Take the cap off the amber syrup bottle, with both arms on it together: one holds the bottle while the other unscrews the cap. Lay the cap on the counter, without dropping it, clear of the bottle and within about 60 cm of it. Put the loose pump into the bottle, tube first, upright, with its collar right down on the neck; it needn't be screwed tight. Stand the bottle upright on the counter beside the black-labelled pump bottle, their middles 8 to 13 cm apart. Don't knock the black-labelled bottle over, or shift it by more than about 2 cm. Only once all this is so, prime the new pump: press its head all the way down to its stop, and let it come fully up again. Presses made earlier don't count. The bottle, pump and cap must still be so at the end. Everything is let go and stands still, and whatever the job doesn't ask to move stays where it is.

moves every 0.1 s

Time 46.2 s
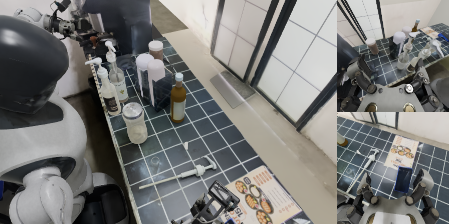C550 R534655292558557558572498430122e443670235 L401620475597525500500498400121e295652434

R499501505 L503495494500500503460
R498502510 L505491488501500506460
R496504517e494489492 L511485479502501508460
R496505521500499500500e492485490 L514481475502502510471
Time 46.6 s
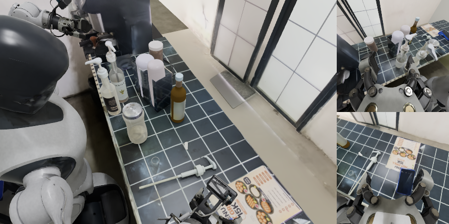C550 R534655297558556559572499430122e442669234 L404616470594534500501498400073e297648437

R495507518 L514482476503502509483
R495507522499498501500 L517483478503502507493
R494507527500497500500 L520483477502502508500
R494505521 L516487481501502506500e510473513
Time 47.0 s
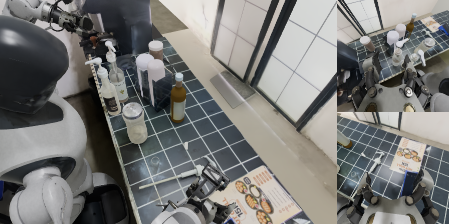C550 R532658306556557560573499432122e441665232 L411609461589545499499500400061e302638447

R494505524501497500500e498487495 L519488483501502504500e509474509
R494506530502496499500e499482494 L523490484501500504500
R492511532500495500500 L528492481501502504500
R491511533501495500500 L529495482501503504500
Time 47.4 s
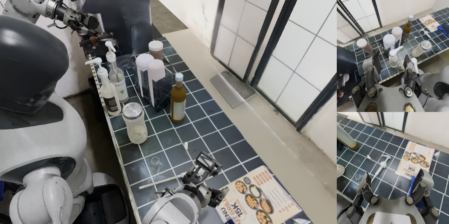C550 R529660318553554565577501436122e441659230 L420605454587550499498501400061e309629453

R492509533501494500500 L531498484501503503500e524481518
R492508534502493500500 L532499484501503502500e521479512
R494508528501494499500e516521512 L532503487501502503500
R492501537505492498500e519533518 L533506487500503503500
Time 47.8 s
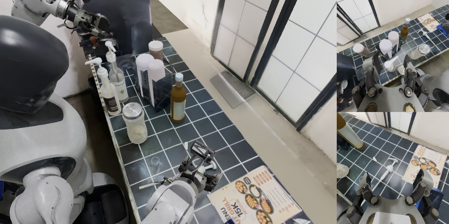C550 R526664330548552571582502443122e445658232 L433605448585552496494502400061e318621459

R491503537505491498500 L533508487500503503500
R491505538505490499500 L532510488500503504500
R492506537505490500500 L531512489501503504500
R492505536505490499500 L531513490501503504500
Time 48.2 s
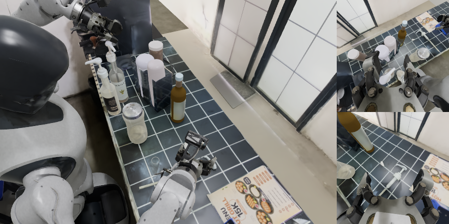C550 R523666345538546580589503455122e451668240 L446608443583555493490502401061e324609457

R492506536505490499500 L531514489501503505500
R492506536505490499500 L531514489501503505500
R492506536505490499500 L530515489501504506500
R492505536505489499500 L530515489501504506500
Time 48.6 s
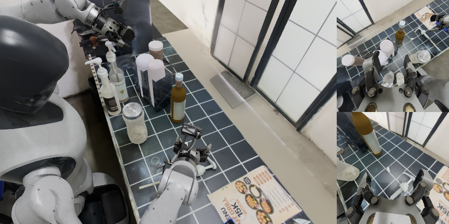C550 R519669359527541587595504469122e456675248 L459613439579561489484502401061e333597453

R492506535505489499500 L530515489501504506500
R493506535506489499500 L530516489501504506500
R492506536506489500500 L530515489502504507500e536476486
R492506536505489500500 L530515488502505507500e538478485
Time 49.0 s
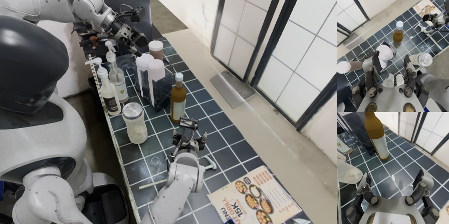C550 R516671372513534593599504485122e460681259 L471619434572567485478503403061e347587449

R492505536505488499500 L530514488502505507500
R492505535506488499500 L530515488502505508500
R493506535506489499500 L530514487502506509500
R493506536505489499500 L531514487502507509500
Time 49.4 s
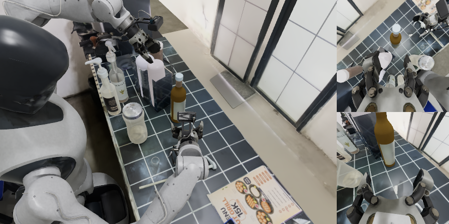C550 R513674386498526596600503502122e464684270 L483624429563576482469502405061e364582444

R492505535505489500500 L530512487502506508500
R493504531504491500500 L527510488502506507500
R495503523503493499500 L520507491502505506500
R496502518503494499500 L516505493501503505500
